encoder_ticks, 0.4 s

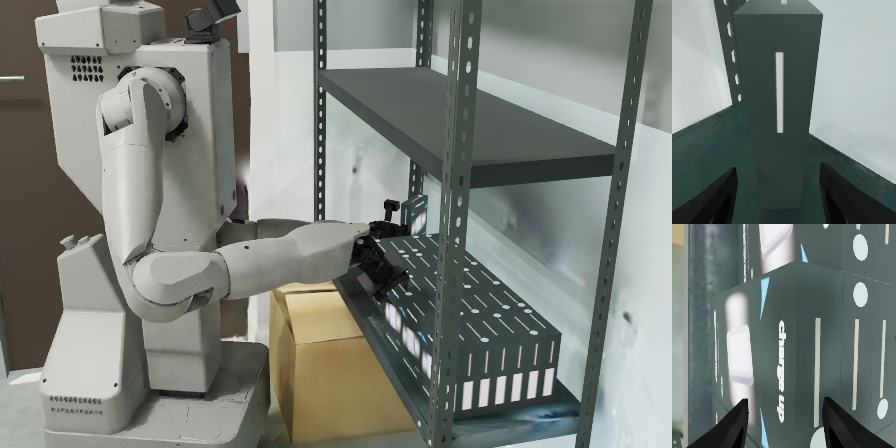R joints -24 -51 42 106 20 -6 51, 564 -145 159, 37 52 -77, 77 29 57, 44. L joints 1 -8 13 -87 2 4 -51, 557 453 85, 42 88 -21, 90 -43 0, 51. Camera 599 -1686 889, -11 93 -34, 99 11 0
1777,1462,2531,3257,2275,1980,2623,44,2062,1960,2198,1053,2067,2098,1467,51

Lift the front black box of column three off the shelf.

1774,1466,2537,3251,2269,1984,2640,44,2062,1960,2198,1051,2065,2098,1466,52
